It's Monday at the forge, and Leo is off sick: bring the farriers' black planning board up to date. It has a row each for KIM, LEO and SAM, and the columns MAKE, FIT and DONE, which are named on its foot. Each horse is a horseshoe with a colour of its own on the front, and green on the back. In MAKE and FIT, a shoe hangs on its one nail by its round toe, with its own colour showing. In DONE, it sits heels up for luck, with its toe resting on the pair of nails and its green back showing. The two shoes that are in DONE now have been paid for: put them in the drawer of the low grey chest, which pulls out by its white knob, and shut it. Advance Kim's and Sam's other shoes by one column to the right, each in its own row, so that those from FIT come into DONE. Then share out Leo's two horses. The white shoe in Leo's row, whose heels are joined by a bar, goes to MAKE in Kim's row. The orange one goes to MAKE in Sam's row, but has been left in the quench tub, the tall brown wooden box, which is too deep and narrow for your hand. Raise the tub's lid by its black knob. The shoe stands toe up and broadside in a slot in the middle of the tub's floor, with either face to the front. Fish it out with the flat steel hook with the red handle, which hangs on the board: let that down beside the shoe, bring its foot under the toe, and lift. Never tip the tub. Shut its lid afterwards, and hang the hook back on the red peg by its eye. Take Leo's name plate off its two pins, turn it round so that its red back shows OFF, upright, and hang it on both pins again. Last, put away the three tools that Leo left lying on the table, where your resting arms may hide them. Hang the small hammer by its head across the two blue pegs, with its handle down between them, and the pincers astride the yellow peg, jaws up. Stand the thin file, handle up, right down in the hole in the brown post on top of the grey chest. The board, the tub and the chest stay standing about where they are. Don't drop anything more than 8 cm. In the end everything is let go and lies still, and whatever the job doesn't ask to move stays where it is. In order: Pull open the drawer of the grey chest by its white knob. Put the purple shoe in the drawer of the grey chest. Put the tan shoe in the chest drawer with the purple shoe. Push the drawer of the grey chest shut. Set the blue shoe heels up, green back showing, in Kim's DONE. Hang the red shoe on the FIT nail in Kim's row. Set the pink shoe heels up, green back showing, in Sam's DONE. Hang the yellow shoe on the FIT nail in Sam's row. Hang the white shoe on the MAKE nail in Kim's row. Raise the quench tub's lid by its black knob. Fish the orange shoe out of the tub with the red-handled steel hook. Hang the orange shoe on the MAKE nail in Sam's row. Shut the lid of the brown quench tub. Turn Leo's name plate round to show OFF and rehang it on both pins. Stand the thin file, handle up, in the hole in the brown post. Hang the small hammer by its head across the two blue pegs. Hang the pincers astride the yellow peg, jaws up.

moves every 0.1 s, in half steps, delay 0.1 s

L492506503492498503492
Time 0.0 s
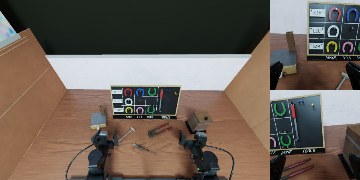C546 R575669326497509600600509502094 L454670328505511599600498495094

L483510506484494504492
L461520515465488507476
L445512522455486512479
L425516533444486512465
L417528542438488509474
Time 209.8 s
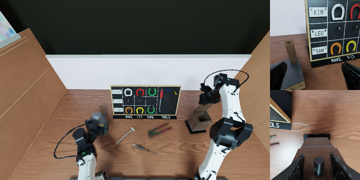C546 R612661370497597525600500510040 L442667346525521595597499475081

hold
R501500501500500500495
R501500501500500500495
R501500501500500500495
R501500501500500500495
R501500501500500500495
R501500501500500500495
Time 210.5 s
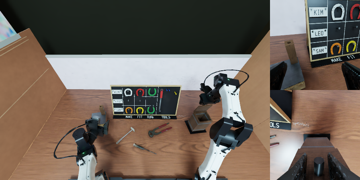C546 R612661370497597525600500510031 L442667346525521595597499475081

R501500501500500500495
R501500501500500500495
R501500501500500500495
R501500501500500500495
R501502501500500500495
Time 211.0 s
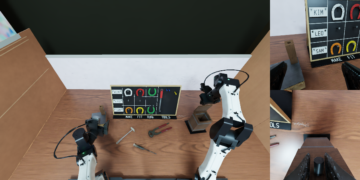C546 R612661370497597526600500510023 L442667346525521595597499475081

R501504501500500500495
R500504500499500499495
R500504500499500499495
R500504500500500500495
R499504501499500501495
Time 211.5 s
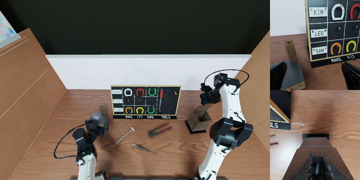C546 R612661370498597525600499510014 L442667346525521595597499475081

R497504500499500501495
R499504501499500501495
R503498491510500504508
R507492484520500505500
R501492470537498508500
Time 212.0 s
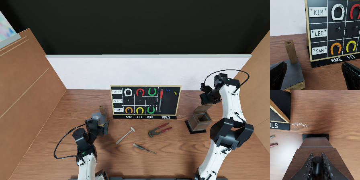C546 R612661370499596528600499509014 L442667346525521595597499475081

R504492459548496511500
R501496448554496511500
R499500443554496511500
R498506445554496511500
R498510445551496511500
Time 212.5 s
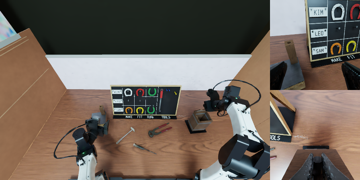C546 R614660364495578562600499509014 L442667346525521595597499475081

R497516446548496511500
R495520451545496511500
R494524455543496511500
R494526458540494511500
R495540462534496514500
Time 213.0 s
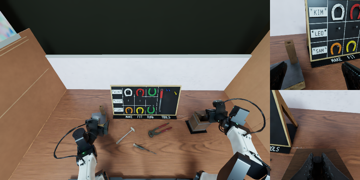C546 R615662357493550586600498509014 L442667346525521595597499475081

R495552465528496517500
R494554466528496517500
R491556469526496517500
R493560470521496518500
R491562472519496518500
